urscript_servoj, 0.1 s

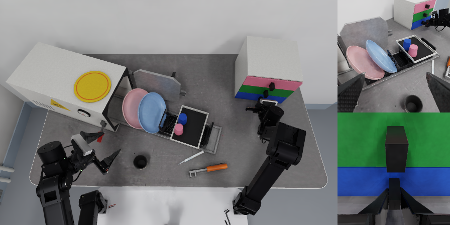R joints -23 122 55 46 -15 -5, 504 -475 41, 92 -12 -38, -13 -99 1, 14. L joints 18 39 56 -58 55 37, 201 213 292, 64 -65 -41, -71 -70 0, 85. Camera -3 3 982, 42 0 -91, 0 -100 0
servoj([-0.4062, 2.1272, 0.9673, 0.7992, -0.2647, -0.0804]) # right
rq_move(214) # right
servoj([0.3217, 0.6767, 0.9696, -1.0083, 0.9552, 0.6424]) # left
rq_move(7) # left

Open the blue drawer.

servoj([-0.4061, 2.1272, 0.9672, 0.7994, -0.2643, -0.0796]) # right
rq_move(232) # right
rq_move(6) # left
